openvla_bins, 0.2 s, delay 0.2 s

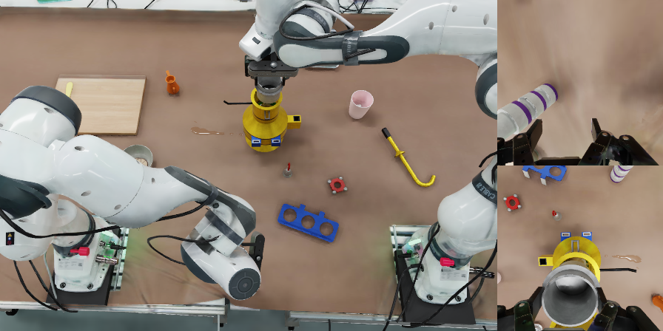R 58 -238 1073, 1 43 90, -100 0 1, 70. L -95 215 1094, -24 -7 97, -15 99 4, 67. Camera 1158, -1 -44 -90

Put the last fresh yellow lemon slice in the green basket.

128 128 128 128 128 128 91 128 128 128 128 128 128 203
